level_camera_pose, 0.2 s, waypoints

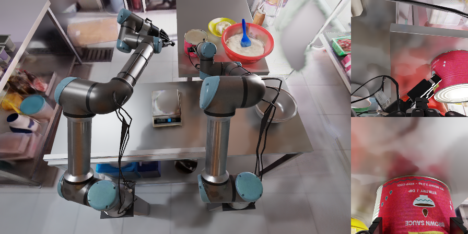R 129 891 996, -10 64 76, -99 0 -13, 88. L -31 774 906, 76 64 12, -14 -1 99, 1. Camera 1056, -2 88 48, 100 2 0
R532723499490564576401500487088 L492693476576564512486499599001

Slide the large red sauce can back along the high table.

R531724505494564576400500492088 L490690475576563512486499599000
